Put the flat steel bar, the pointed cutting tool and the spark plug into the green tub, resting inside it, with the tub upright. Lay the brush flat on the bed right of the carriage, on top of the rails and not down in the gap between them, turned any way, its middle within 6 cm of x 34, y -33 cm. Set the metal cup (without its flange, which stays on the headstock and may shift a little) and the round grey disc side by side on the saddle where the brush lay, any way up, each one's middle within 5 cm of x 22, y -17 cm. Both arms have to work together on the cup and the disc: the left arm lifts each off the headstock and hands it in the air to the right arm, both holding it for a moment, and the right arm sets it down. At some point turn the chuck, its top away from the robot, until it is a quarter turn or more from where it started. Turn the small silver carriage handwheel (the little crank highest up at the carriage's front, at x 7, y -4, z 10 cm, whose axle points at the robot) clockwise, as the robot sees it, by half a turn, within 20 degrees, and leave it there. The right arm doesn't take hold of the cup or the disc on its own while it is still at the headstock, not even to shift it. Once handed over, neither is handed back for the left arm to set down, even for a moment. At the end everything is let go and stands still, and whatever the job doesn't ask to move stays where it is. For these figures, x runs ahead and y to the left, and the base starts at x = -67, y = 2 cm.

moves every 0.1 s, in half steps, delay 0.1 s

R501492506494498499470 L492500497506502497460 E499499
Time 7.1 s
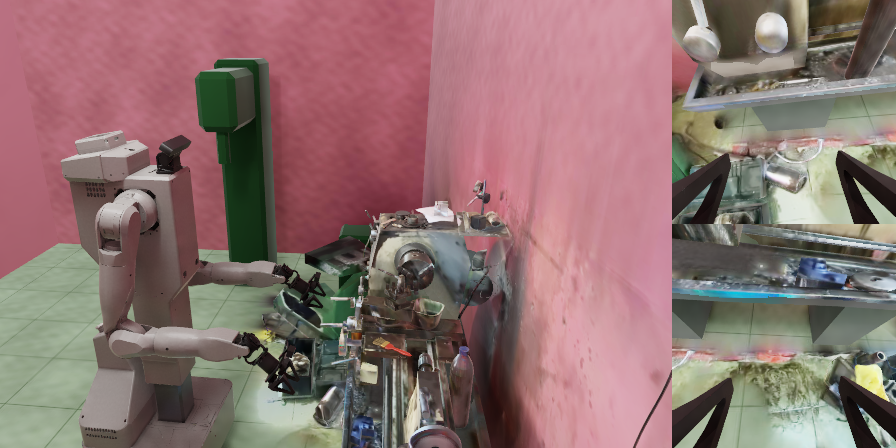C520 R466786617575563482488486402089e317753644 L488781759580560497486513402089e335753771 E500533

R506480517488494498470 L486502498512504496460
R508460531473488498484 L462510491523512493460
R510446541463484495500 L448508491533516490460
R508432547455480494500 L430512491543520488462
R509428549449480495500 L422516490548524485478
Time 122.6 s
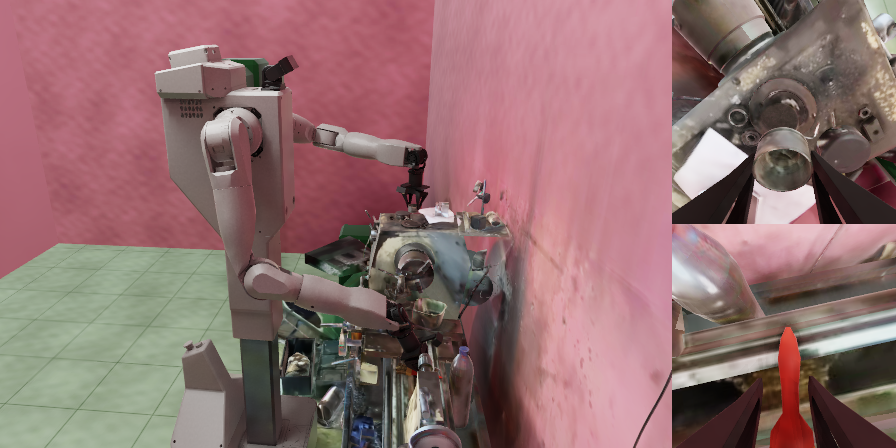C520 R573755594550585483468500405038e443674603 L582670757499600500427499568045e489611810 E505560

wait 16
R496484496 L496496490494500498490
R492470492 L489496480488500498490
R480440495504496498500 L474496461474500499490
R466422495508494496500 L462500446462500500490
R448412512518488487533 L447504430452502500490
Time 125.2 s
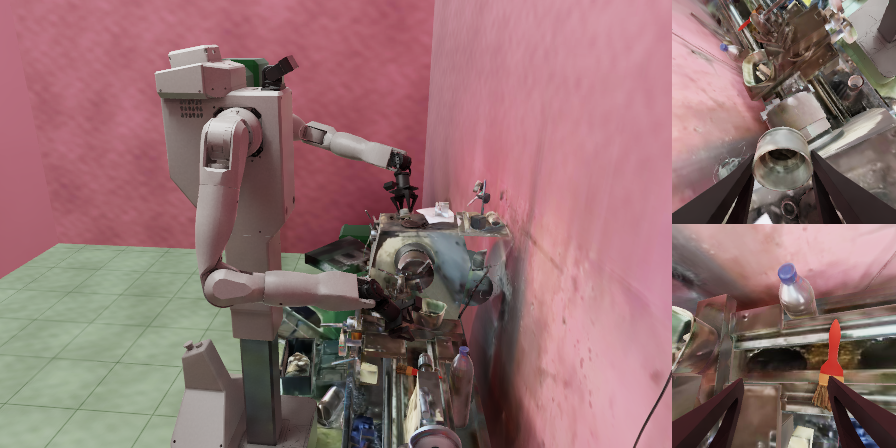C520 R560722607568570521491537407070e416673588 L569666728505579439429545554045e475610818 E505560

R428418563539474472500 L432512413444504500490
R429418567541474472500 L430514411444504500490
R437422571541474472500 L432512409444504500490
R445426574541476472500 L432512405442504500490
R463432582541476472500 L432510401442504498490
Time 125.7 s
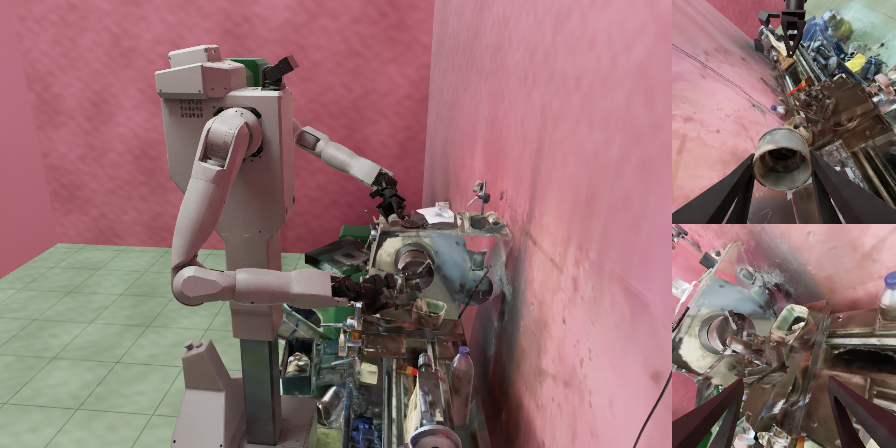C520 R544700625573534559526566430070e398668580 L555667707506540408433569526045e467617818 E505560

R474438593541474472500 L434512401446504500490
R488440601543474470500 L446510410458504502490
R502440600543476470500 L459506418468504501490e480582447
R506440604543476470500 L478498441480502499490e486556461
R506438606543476470500 L486496459488500500490
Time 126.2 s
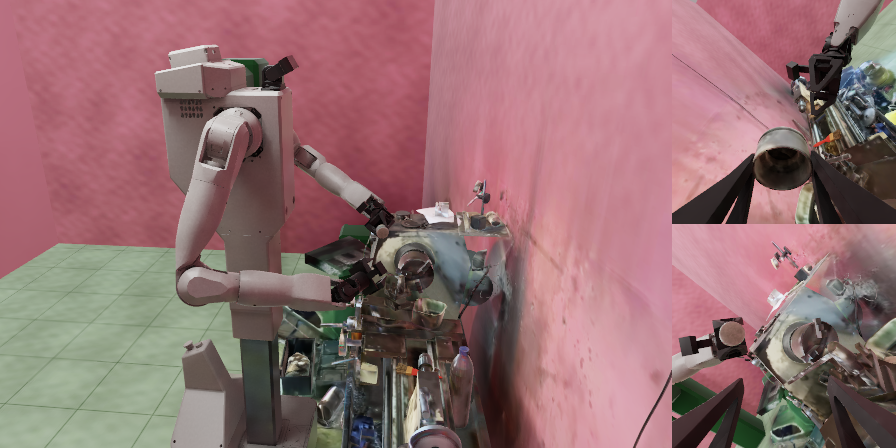C520 R537685650559490580557575467070e400670585 L543669686503504400434575501045e463634809 E505560

R508444592539480474500 L489500480
R509450582535482477500 L498498496
R508462558523486483500 L500496500
R509474536514492489500e530508543 L500496498
R505484516508496496500e511504528 L500496498
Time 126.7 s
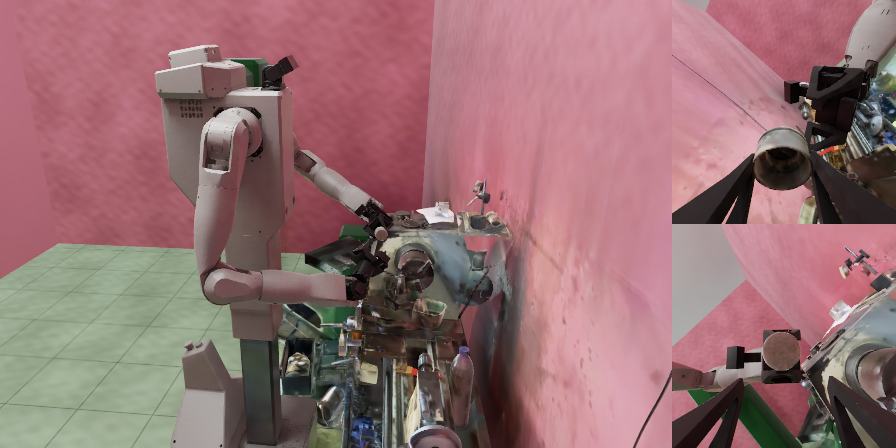C520 R538674671540456580574567500070e413676598 L541669682503501400434575499045e463638806 E505560

R504492504
hold
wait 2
R504498506
R509494514
R515486527
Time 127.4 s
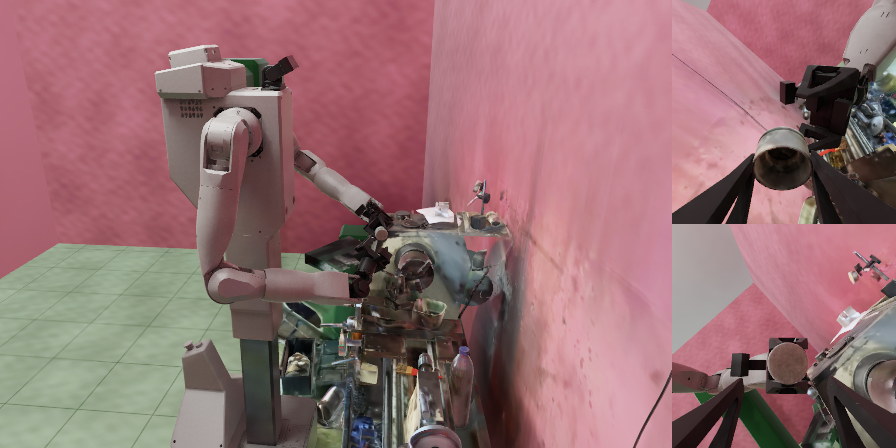C520 R539672672539453579576566502070e415676602 L542669682503501400434575499045e463638806 E505560

R518480539
R518476547
R516476545
R511484530
R505490520
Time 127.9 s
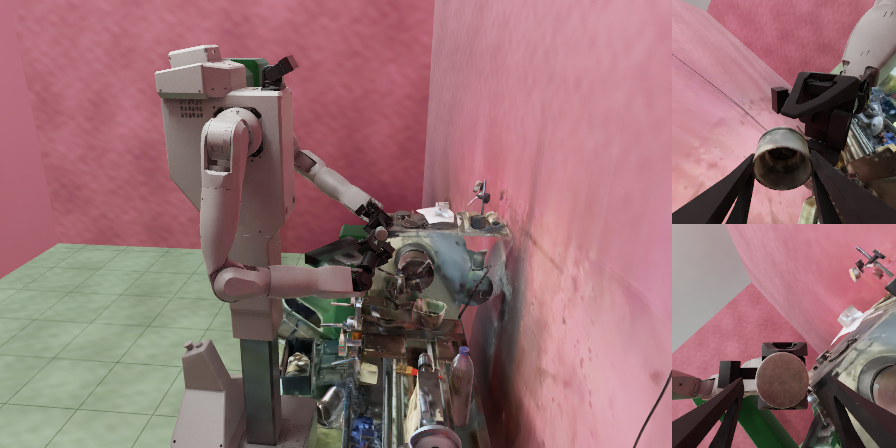C520 R542670680539454579575566502070e418677606 L542669682503501400434575499045e463638806 E505560

R502494510500502498460
R502496504498502498460
R502498502500500500460
R502498502500500500460
R502498502498500500460
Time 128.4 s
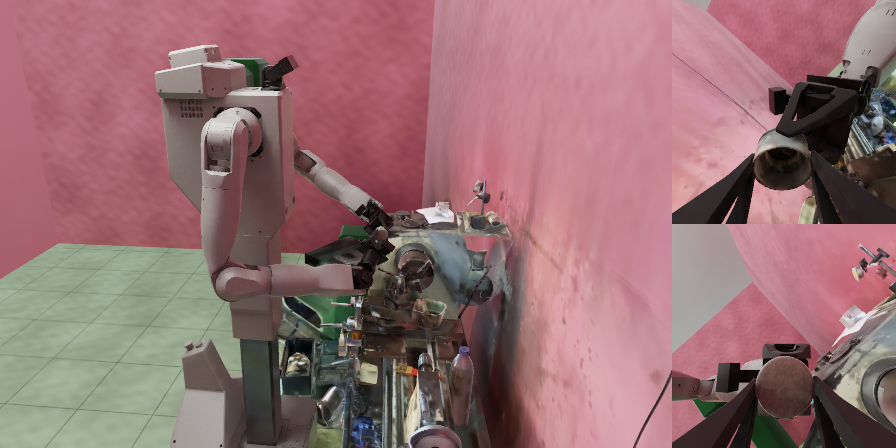C520 R542669682539453579575566502045e418677608 L542669682503501400434575499045e463638806 E505560

R502498502498500500460
hold
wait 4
L498498500502500500522
L498498500502500500522
L498498498500500500519
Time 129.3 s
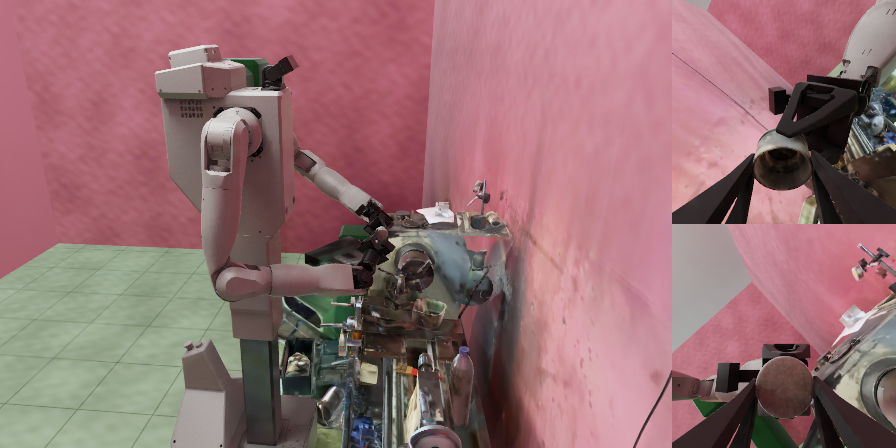C520 R543670682540455580575566500045e418677608 L542669682503501400434575498054e463638806 E505560

R494488496506498498490
R496486496 L504502502
R498492498 L504500504
R500494498
R499496486 L501498516
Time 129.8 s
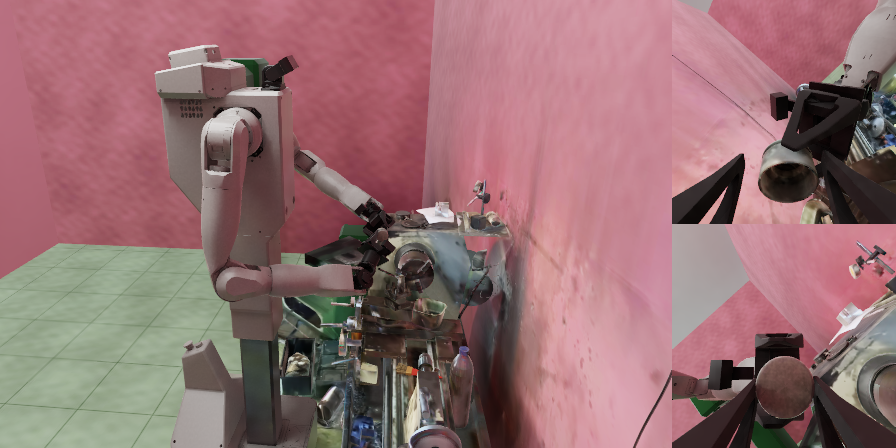C520 R543670682539455580575566501045e418677607 L541668681503500400434575498064e463637806 E505560

R499500474498500500490 L499496530
R498510450486500501490 L505492562508500502500
R499520428474500499490 L507492586516498501500
R498536410458502498490 L518488605532498503524
R496546408448502498490 L527486611542496504524
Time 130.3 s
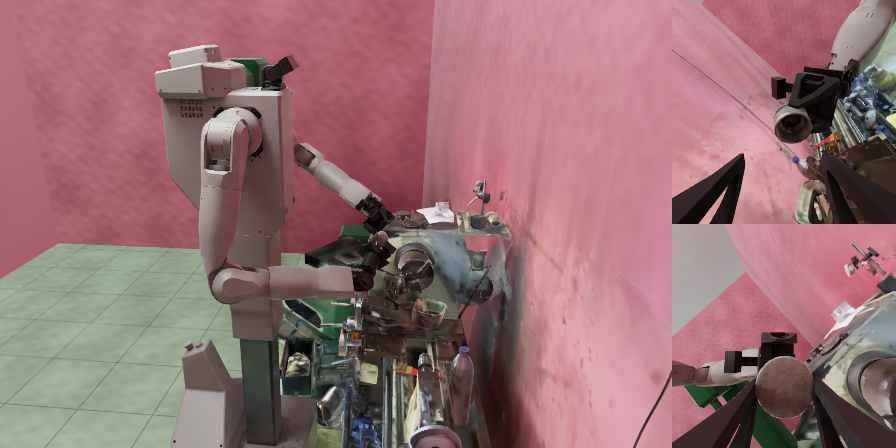C520 R542672673539463584575565494045e417676599 L543668694504507400433574503070e462629813 E505560

R492548412444500498490 L538482607554496504513
R492548412442500498490 L546480604560496504500
R492548412440500498490 L550472600560494502500
R494544412440500498490 L548474596558494502500
R499548416442500498490e499458424 L544478590558496504500
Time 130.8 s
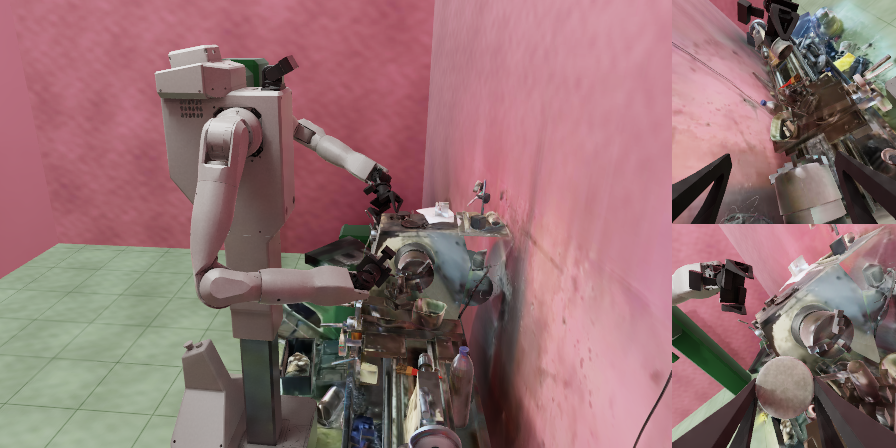C520 R540685653538508592576554464045e415668575 L552666720505554416429561534087e463607824 E505560

R501554422442500496490e503460436 L544480590558496504500
R507572434440500496490 L548484596556496504500
R510580450442500498490 L550490602556494504500
R516590461442500498490 L557504612558494504500
R523596463442500496490 L555514614556496504500e531526479
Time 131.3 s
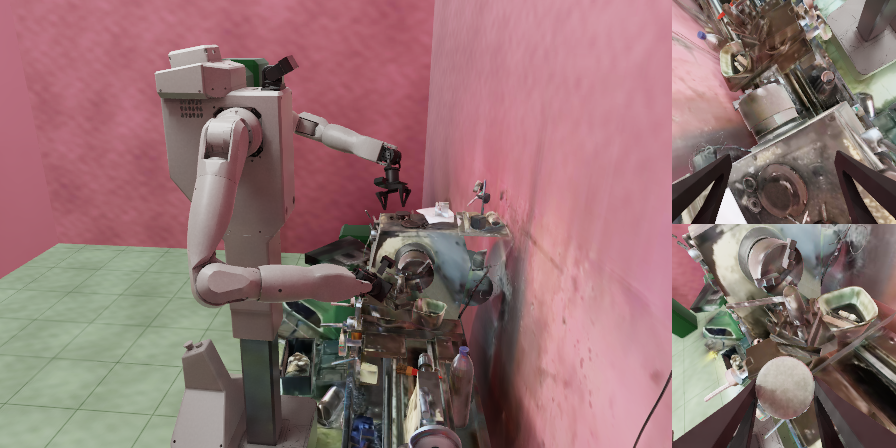C520 R540704636538553576577528442045e418660561 L561665746503590456424531558087e467601824 E505560

R527598469448500496490 L553524610550496504500e531532477
R529598475454502496490 L544536606546494504500
R530600489468502497490 L534538591536496505500
R530600505478502497490 L531528571526498503500
R529590515490502498490 L522514543514498501500
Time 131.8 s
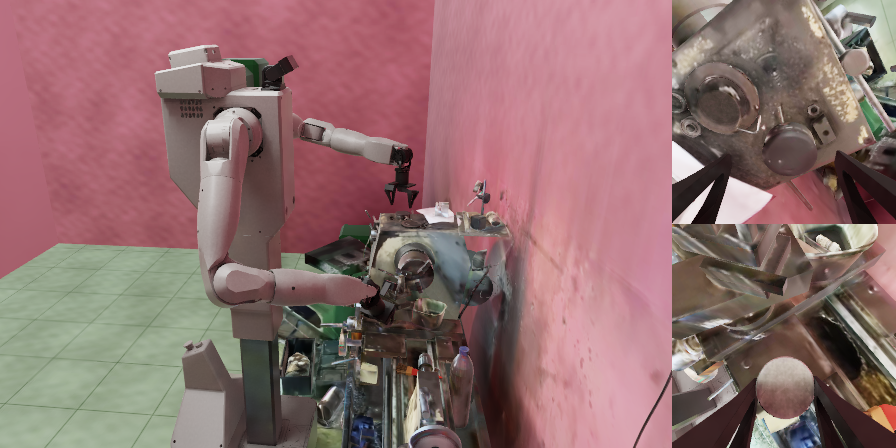C520 R544731631538578550577503436045e426661563 L572674774500600496422502562087e474606820 E505560

R527584519 L513508523
R523564515 L504502508
R524548505
R520528501
R516518497
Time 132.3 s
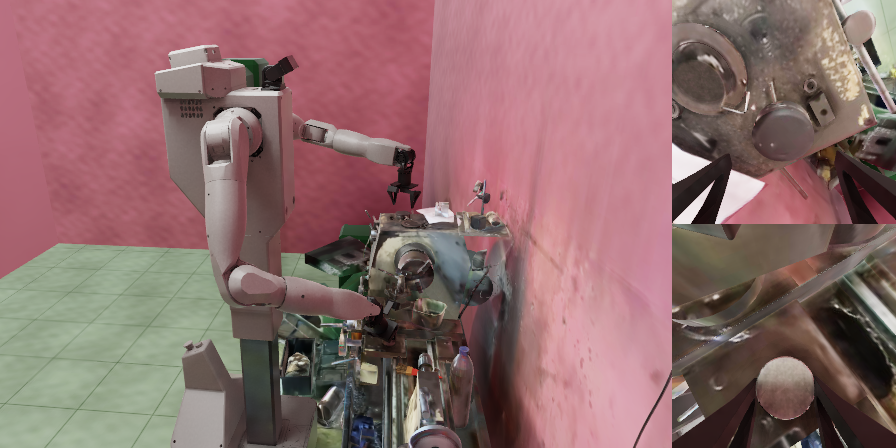C520 R547750635538579548577502436045e432666573 L574675779500600501421499561087e475608819 E505560

R512508498
R508502498
R506500498498500498517
R504500498498500498517
R506498498498500498515
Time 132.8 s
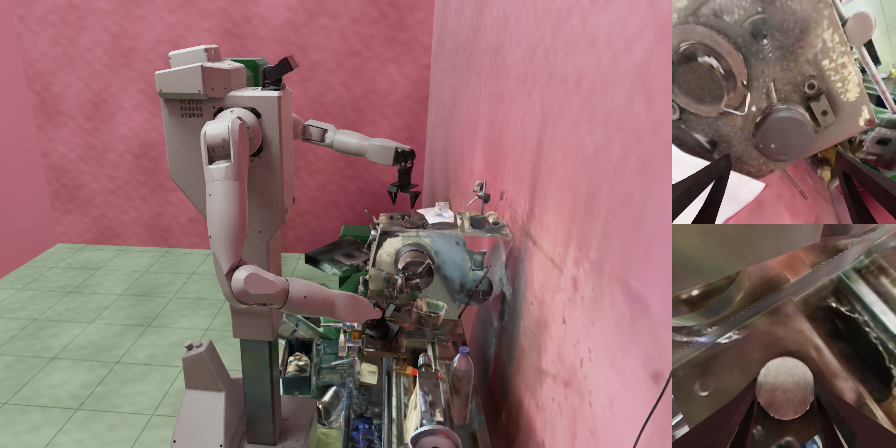C520 R549752634538579548577502436052e434667574 L574675778500600501421499562087e475608819 E505560

R504498498
R504500496
hold
hold
hold
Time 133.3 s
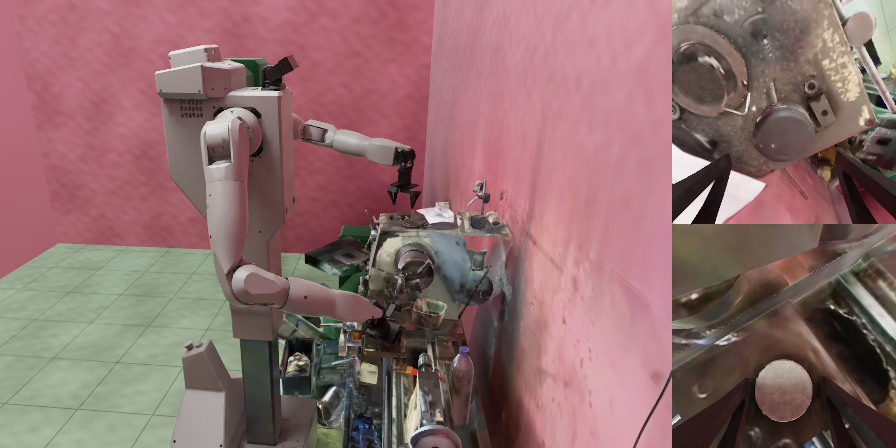C520 R549752634539579548577501436060e434667574 L574675778500600501421499562087e475608819 E505560

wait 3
L500504500
L500512502500502500500
L500522502500504500500
L500530502
L498536502500504500500
L496538502
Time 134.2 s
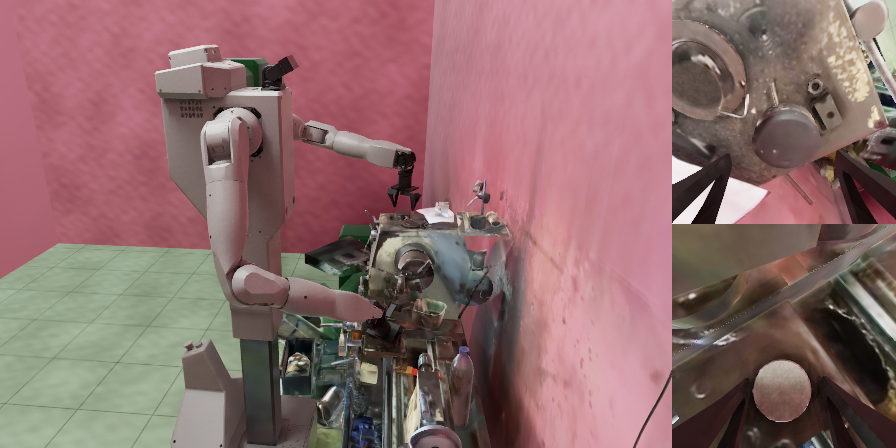C520 R549752634539579547577500436060e434667574 L575679778501600500423500563087e476609818 E505560

L496532502
L498524500
L498516500
L498510500
L498506502
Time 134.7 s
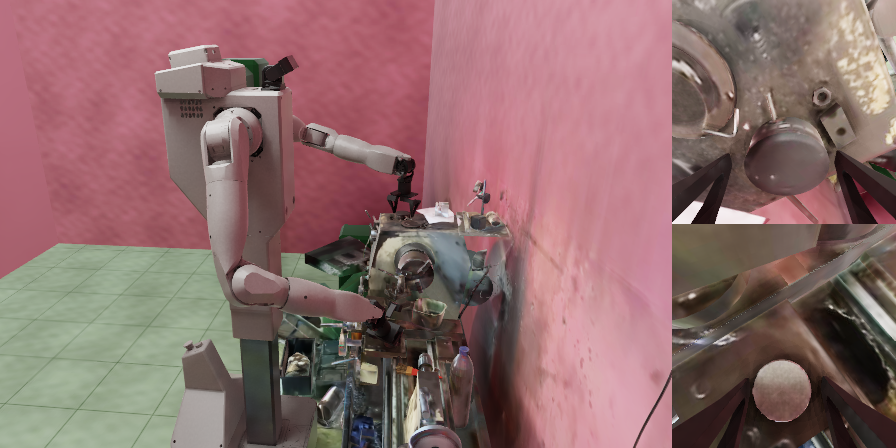C520 R550752634539579547577500436060e434667574 L575685778500600500423500564087e476611817 E505560

L498502504
hold
hold
hold
hold
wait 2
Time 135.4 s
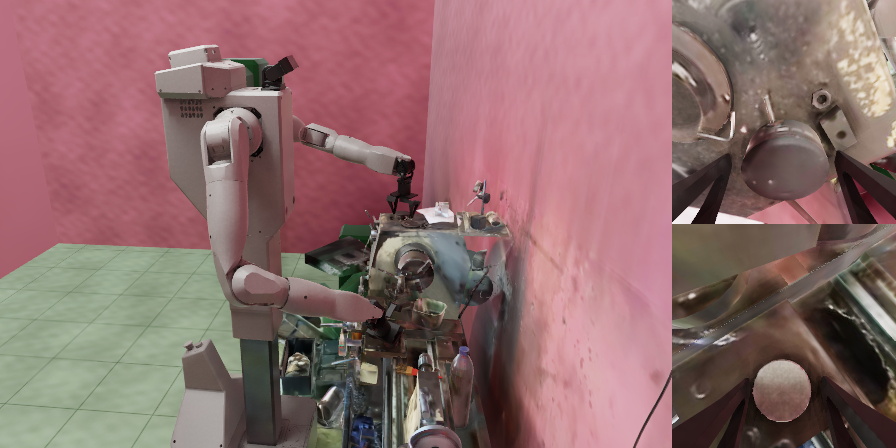C520 R550752634539579547577500436060e434667574 L575686778500600500423500564087e475612817 E505560

hold
L500498500500500500460
L500498500500500500460
L500498500500500500460
L500498498500500500460
L500498498500500500460
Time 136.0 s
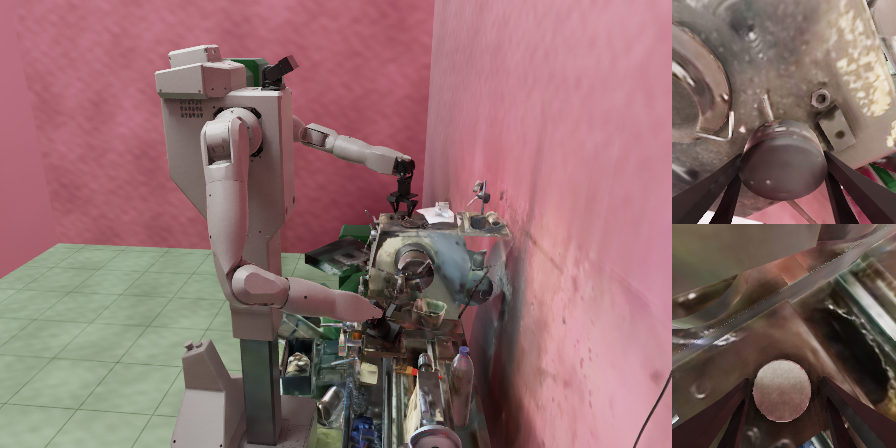C520 R550752634539579547577500436060e434667574 L575686779500600500423500564065e475612817 E505560

L500498500500500500460
L500484500
L500470500
L500446500
L502422500
L512420504
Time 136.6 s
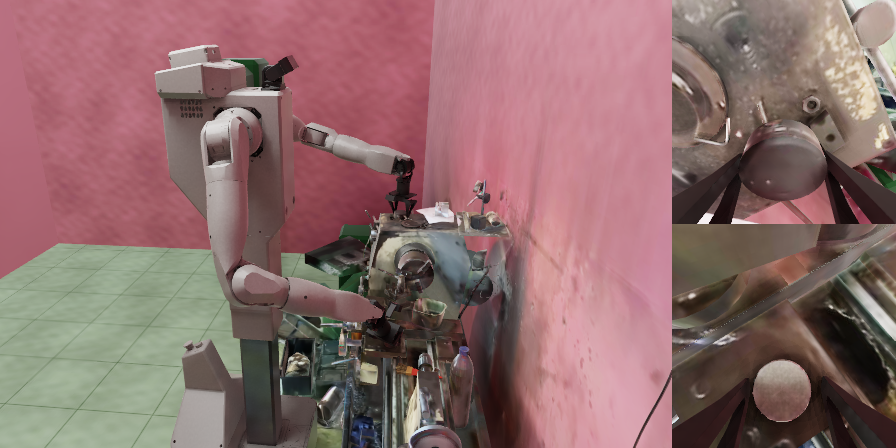C520 R550752634539579547577500436060e434667574 L572684778497600501424498565065e475611818 E505560

L518428503500498494490
L510456504
L504478500
L504486498
L504486498
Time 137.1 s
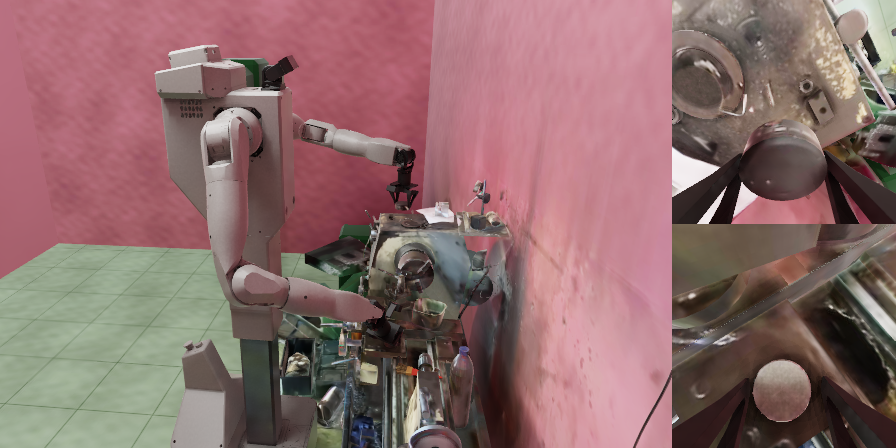C520 R550752634539579547577500436060e434667574 L574675779499600501424499565065e475607819 E505560

L504484500
L504484500
L506486500
L506488502
L504490502
L500494500
hold
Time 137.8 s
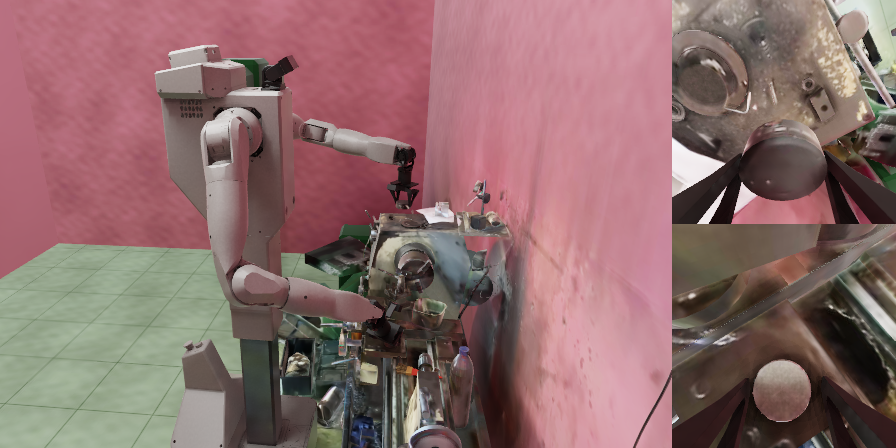C520 R550752634539579547577500436060e434667574 L574673778500600500424499564065e475607819 E505560

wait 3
R494484498 L495498486494500500490
R492470494 L493496472486502499490
R482442489506500500500 L482494445472502497490
R477422475510500500500 L473496423462502498490
R469412469522500503528 L460496402452504498490
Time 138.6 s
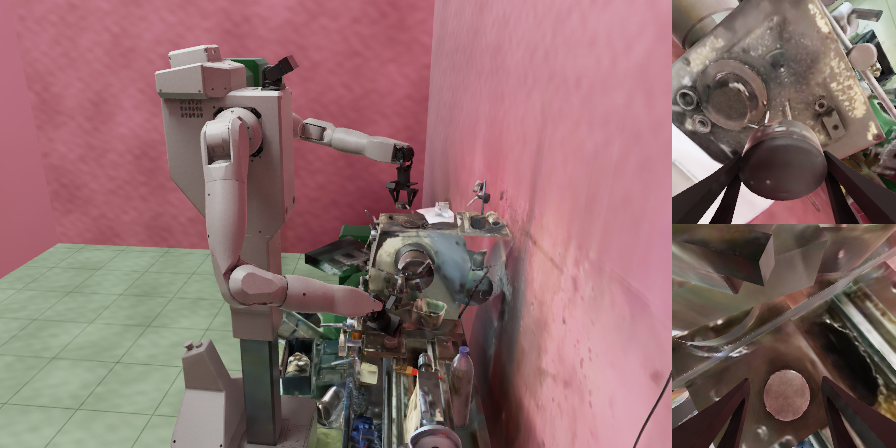C520 R550742636541576550577501436060e432665572 L573672770501599486423510564066e473606820 E505560

R465406473532500505528 L455496388446506496490
R469406481542500502516 L451496382444506496490
R469410485550498502500 L451498384444506496490
R472412489554498504500 L451500382442504496490
R473414487552500504500 L449500380442504496490
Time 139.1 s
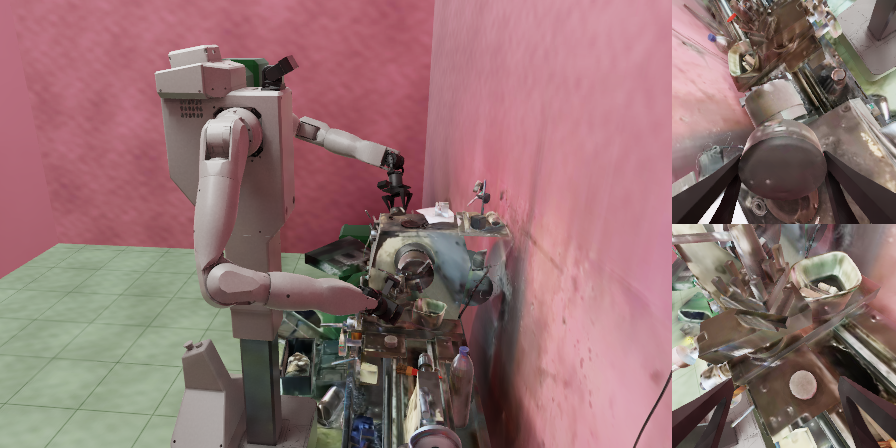C520 R545717631539554575577525442088e422661562 L564669741505580441427543553066e467606823 E505560

R476416495552500504500 L445504378442506496490
R476414503554500502500e467508517 L445502376440506496490
R481420529554500502500e474522539 L443502368436506499490
R482426557556500504500 L441500368436506499490e478600457
R482434601558496504500 L443500368438506499490e476614443
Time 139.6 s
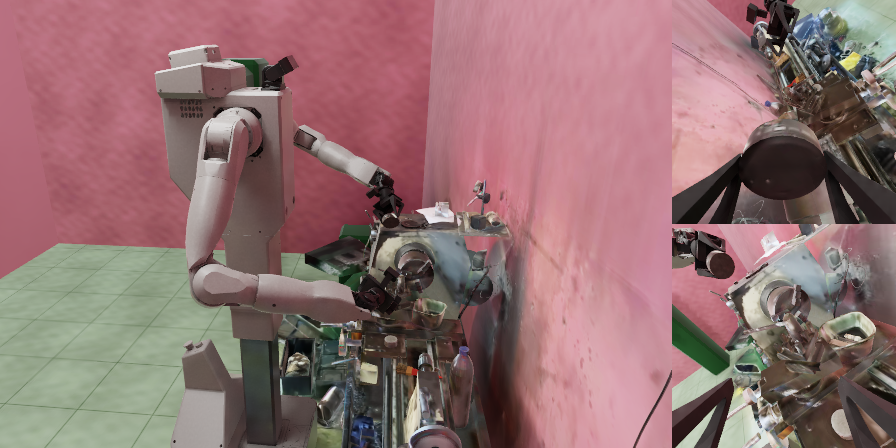C520 R541695630540515591576549459088e415662565 L553669713505542410432567528066e463616820 E505560

R487436617556498502500 L444500366438504497490e473622429
R493436622554500502500 L449498374446504498490e479610427
R495458578534500501500 L467494417466502501490e486570451
R495460574534500501500 L475488427472502501490e488560452
R498470546524500501500 L488486458480500499490
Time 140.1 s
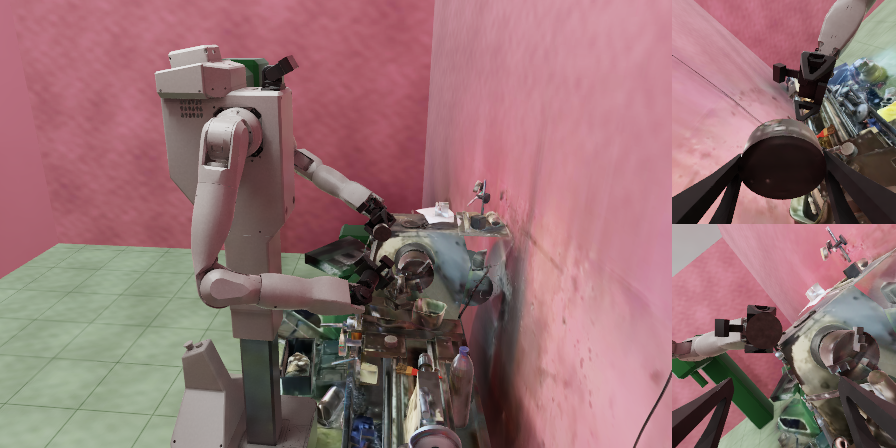C520 R539682656538477589576563484088e414672585 L543671688502509400433574505066e459638807 E505560

R500464554528500501500 L495486470486498499490
R497456574536500500500 L491488468490500500490
R497462568532500501500e497516582 L493488478492500500490
R492474556522498501500e497510566 L495486486492500500490
R495486522512500501500 L496486490494500500490
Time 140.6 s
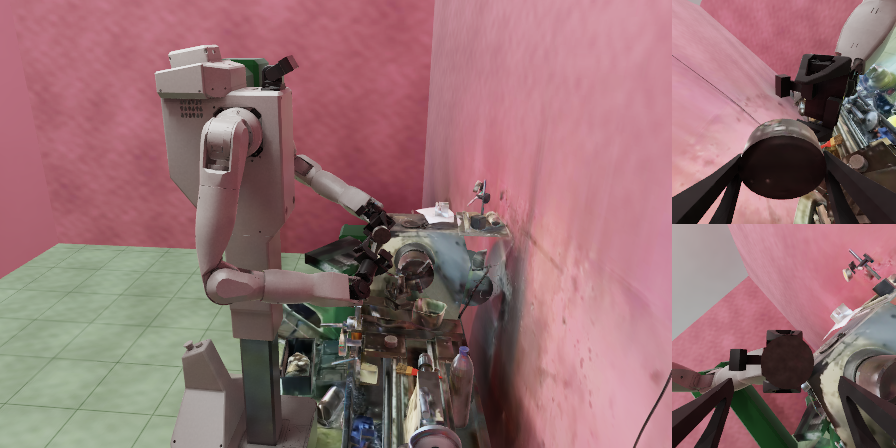C520 R539673670538456581576565499088e414676599 L542671683503504400434575501066e458643803 E505560

L496486492
R502500492 L496486492494500500490
L496488492494500500490
R498498498 L496490494
R498496498 L498492496
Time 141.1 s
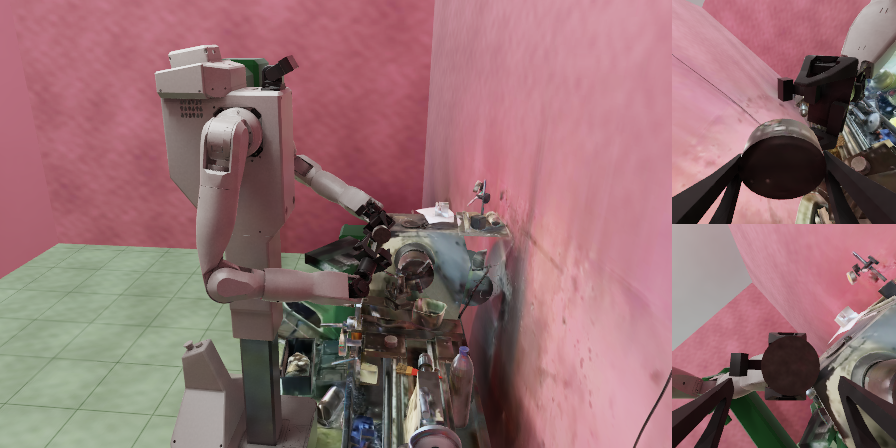C520 R539672672539453579576565501088e414677604 L542670682503503400434575500066e458643803 E505560

R498496498 L498494498
L500496500
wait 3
R504494508
R509490516
R517484531
R520480545
R520474553
